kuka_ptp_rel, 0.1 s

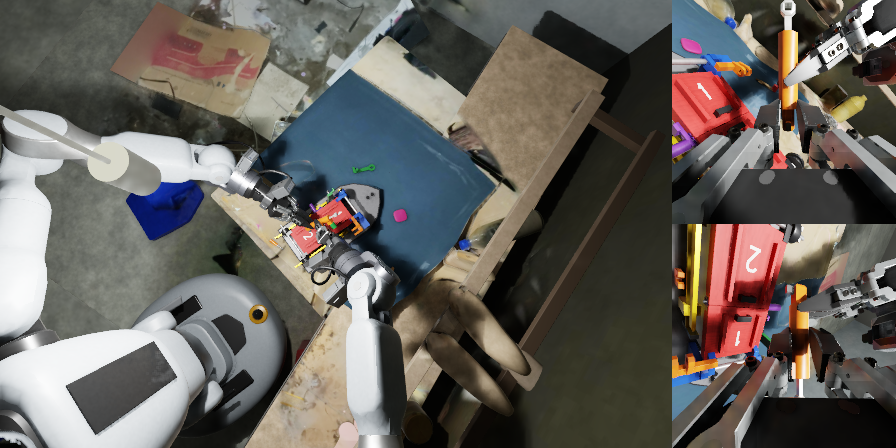R joints 25 61 -83 82 -41 35 -4, 501 85 167, 2 70 -71, -32 68 66, 18. L joints 15 -30 54 -88 -93 1 37, 483 98 153, 36 -90 -23, -64 -42 64, 17. Camera 463 -40 1087, 8 11 -99, 81 -59 0

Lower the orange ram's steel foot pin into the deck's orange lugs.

R: GRIP(0.0)
L: GRIP(28.8)
